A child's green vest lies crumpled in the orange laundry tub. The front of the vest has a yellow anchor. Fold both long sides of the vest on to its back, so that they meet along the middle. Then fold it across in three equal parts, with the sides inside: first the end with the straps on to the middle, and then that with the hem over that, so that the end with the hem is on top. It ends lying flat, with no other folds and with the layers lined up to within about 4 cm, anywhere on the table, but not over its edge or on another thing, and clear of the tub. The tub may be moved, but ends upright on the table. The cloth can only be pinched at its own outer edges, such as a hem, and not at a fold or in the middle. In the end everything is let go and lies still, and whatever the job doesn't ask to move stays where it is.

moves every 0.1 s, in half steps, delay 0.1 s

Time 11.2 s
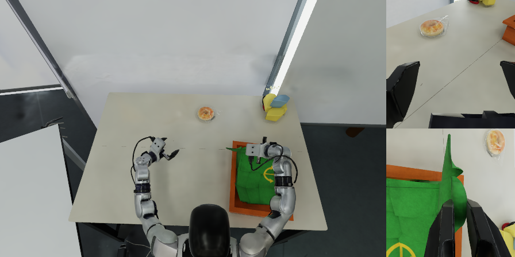C557 R563728376457575550509448585011e582709307 L479741386569527567569502428083e453736310

hold
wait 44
R502470498500502500490 L475502491494492502460
R502440498502504502490 L451504481490484505460
R506438498 L447504479490482505468
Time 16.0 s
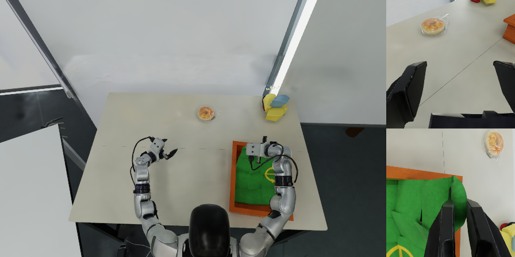C557 R563724376457575551509447585011e582708307 L477742385568529568571501429059e452736309

R514450493499512510490 L441502477490480503487
R519456489499520516490 L432502474486478503500
R517454485501522520490 L426504470484476505500
R509452483503520522490 L426504470484476505500
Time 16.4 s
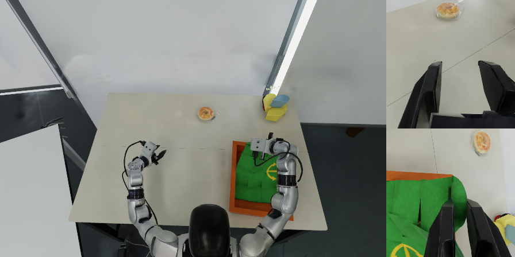C557 R566715375458572555519448583011e582703306 L466743381558537573579499439036e447736304

R509458485503522524490 L424506470486474505500
R509466487501522524490e520486471 L424504470486474505500
R511468485501522522490e518486471 L422504471486474505500
R511472485499522522490 L418506469484474505500
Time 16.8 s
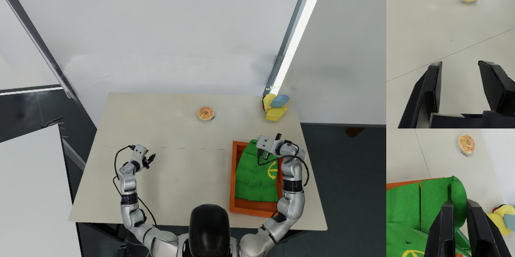C557 R569706372457565563537449578011e585701302 L453744376545545577587497451036e443734300

R509476487501520522490 L420508469484474505500
R513466485504524526490 L420508469484474505500
R517460483504528528490 L416510467482472507500
R513470487501522522490 L434508476486480505500
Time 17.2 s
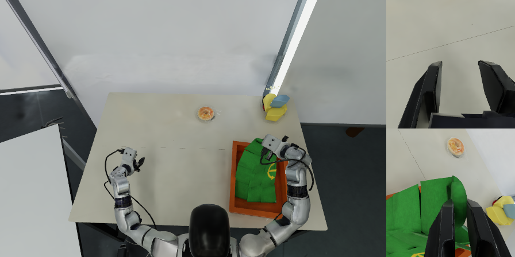C557 R572700369459558570553453570011e588700297 L440744371532553578593497464036e439731297

R515468485501522524490 L461508486492488502500
R519456483504526528490 L482506493496494500500
R525444477506530534490 L488504495
R525440477506530536490 L488504495
